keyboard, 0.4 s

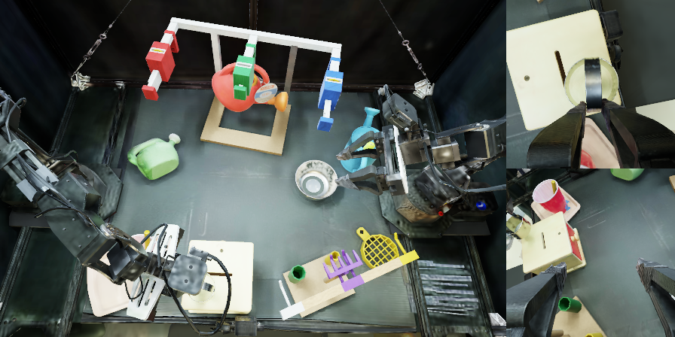R 178 522 266, -86 51 5, 26 33 91, 62. L -113 625 74, 45 89 -13, -23 -2 -97, 13. Camera 840, 2 89 45, 100 -2 0

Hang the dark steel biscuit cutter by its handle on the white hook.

L> d44 r10 w11 i1 q5 l1 x6
